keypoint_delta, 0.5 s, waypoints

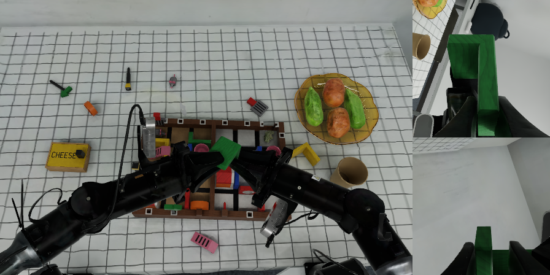R 73 571 215, -85 22 48, -53 -34 -78, 22. L 25 537 201, 88 23 42, 8 -94 33, 12. Camera 866, 2 91 42, 100 -2 0

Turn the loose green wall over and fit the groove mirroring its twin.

R521496489503501504498499497 L500499499501511492503489499
